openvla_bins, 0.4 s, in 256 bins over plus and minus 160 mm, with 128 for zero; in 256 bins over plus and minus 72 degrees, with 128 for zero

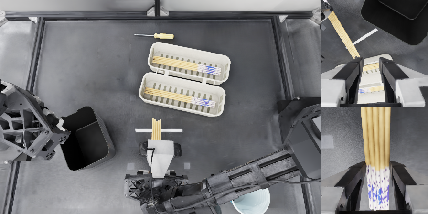R -13 187 612, -6 0 100, 100 3 6, 26. L -185 43 407, 26 32 91, -76 -52 40, 17. Camera 691, 0 -28 -96

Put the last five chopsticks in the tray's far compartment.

136 120 106 194 111 111 89 128 128 128 128 128 128 78
